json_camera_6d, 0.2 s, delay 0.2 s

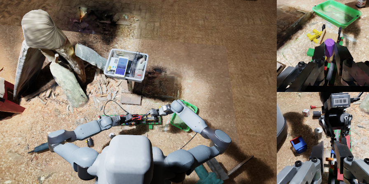R 36 209 1276, -85 35 40, -21 -91 36, 18. L 4 218 1371, 86 -8 51, 31 87 -39, 13. Camera 1568, 0 -40 -92
{"right": {"position": [0.036, 0.209, 1.276], "rotation": [-0.485, -0.222, -0.846, -0.207, -0.911, 0.357], "gripper": 0.018}, "left": {"position": [0.004, 0.218, 1.371], "rotation": [0.411, -0.492, -0.767, 0.310, 0.867, -0.389], "gripper": 0.013}}

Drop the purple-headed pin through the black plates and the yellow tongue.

{"right": {"position": [0.036, 0.209, 1.276], "rotation": [-0.485, -0.221, -0.846, -0.207, -0.911, 0.357], "gripper": 0.019}, "left": {"position": [0.009, 0.219, 1.409], "rotation": [0.459, -0.489, -0.742, 0.289, 0.872, -0.395], "gripper": 0.000}}
